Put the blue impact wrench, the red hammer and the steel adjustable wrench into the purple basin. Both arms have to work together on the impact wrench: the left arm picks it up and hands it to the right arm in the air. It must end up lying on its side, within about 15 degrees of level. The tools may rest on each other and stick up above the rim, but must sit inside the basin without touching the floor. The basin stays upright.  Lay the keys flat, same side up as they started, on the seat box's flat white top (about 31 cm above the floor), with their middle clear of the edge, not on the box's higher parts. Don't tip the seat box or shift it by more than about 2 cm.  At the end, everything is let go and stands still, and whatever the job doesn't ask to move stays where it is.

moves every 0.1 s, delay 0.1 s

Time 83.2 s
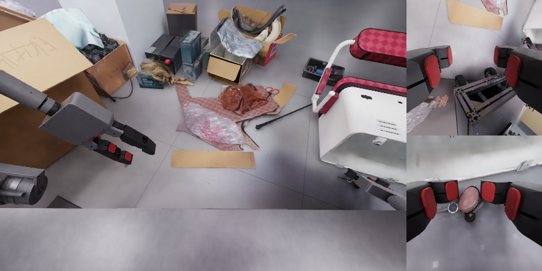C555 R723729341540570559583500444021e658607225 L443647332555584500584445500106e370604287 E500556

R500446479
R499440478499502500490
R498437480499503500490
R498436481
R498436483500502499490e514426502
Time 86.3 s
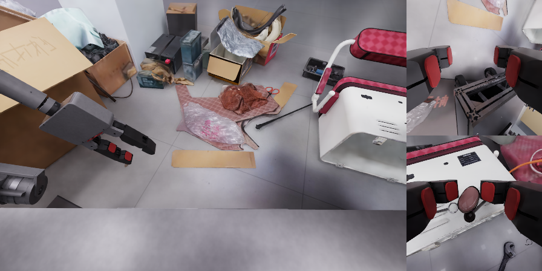C555 R751642365551570550571499430021e679532250 L443647332555584500584445500106e370604287 E500556

R510509546e483508556
R510511545e478511559
R508514543
R505522536
R502524520
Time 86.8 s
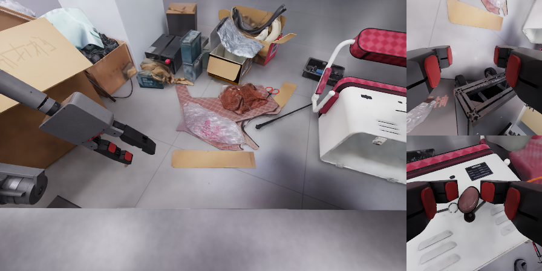C555 R758647387551570551572499430021e671539275 L443647332555584500584445500106e370604287 E500556

R500521508
R500512502
R500504501e495501506
Re496498505
hold
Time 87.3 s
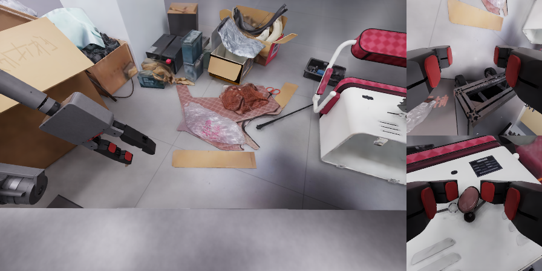C555 R758654390550571550571499430021e668547283 L443647332555584500584445500106e370604287 E500556

R499501500
R499503500
R500503500
R500503500
R500503500
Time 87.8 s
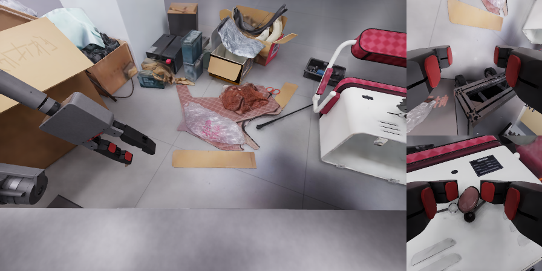C555 R758655390550570550571499430021e667547283 L443647332555584500584445500106e370604287 E500556

R500503500
R500504500e494501508
R500504500e493501508
R500500500
R500500500
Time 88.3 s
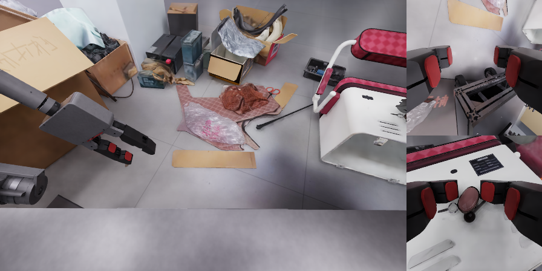C555 R758656391550570551571500430021e666547285 L443647332555584500584445500106e370604287 E500556

hold
hold
R500496500500500500529
R500492500500500500529
R500491500500500500540
R501491500500500500536
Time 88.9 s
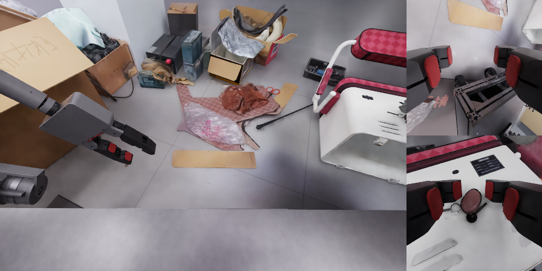C555 R758655391550570551572500430048e666546285 L443647332555584500584445500106e370604287 E500556

R501491500500500500540
R500491500500500500533
R498488494500500500523
R497485488500500500508
R494481477
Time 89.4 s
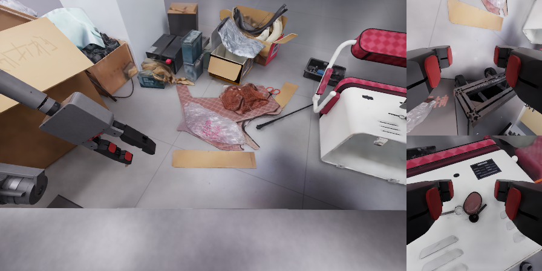C555 R757650389550571550572499430106e667541282 L443647332555584500584445500106e370604287 E500556

R495488479
R494487470e493466486
R490489457e502469464
R492487462e516483449
R488490450e528496422 Le500504505
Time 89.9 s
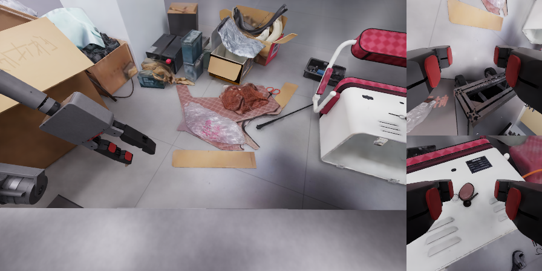C555 R753645378549571550572500430106e667527274 L443647332555584500584445500106e370604287 E500556

R483494439501498498500e530511403 Le500504505
R485496436 Le499504505
R486504435501499499500 Le498504505
R486510435e501615393 Le498504505
R488517434501499501500e483618406 Le498504505
